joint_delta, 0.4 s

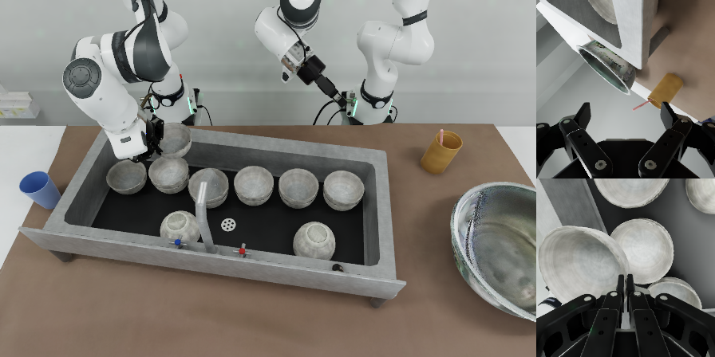R joints 45 -3 -40 -117 5 97 -55, 450 -326 192, -31 10 -94, 82 -48 -32, 6. L joints -30 -20 -41 -141 45 91 6, 312 193 232, 57 70 -42, -74 22 -64, 87. Camera 1046 -44 895, -58 2 -81, 1 100 2

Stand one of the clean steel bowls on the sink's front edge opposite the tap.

R537459551475497503601495 L466503446460569523527500
